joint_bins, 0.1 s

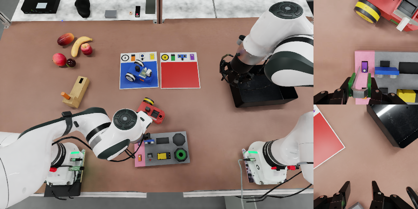R joints 75 -37 -35 -147 -23 115 89, 304 -295 294, 1 0 -100, -54 -84 0, 42. L joints -6 -24 -80 -152 -38 139 -57, 66 130 123, -2 3 -100, 6 -100 -3, 37. Camera -56 18 936, 36 1 -93, 0 -100 -2

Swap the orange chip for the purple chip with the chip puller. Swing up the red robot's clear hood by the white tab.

128 128 128 128 128 128 128 118 129 129 127 128 128 129 128 104
